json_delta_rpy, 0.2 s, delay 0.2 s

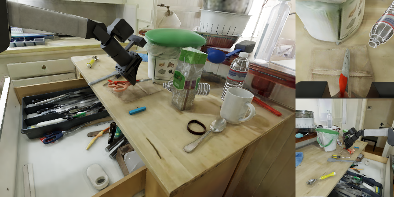R 622 -158 39, 67 -16 -72, -23 -97 0, 18. Camera 179 -634 319, 67 57 -48, 68 -73 6

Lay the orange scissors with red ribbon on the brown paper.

{"arm": {"position": {"x": -0.4, "y": 0.3, "z": 0.4}, "grip": 0.00}}
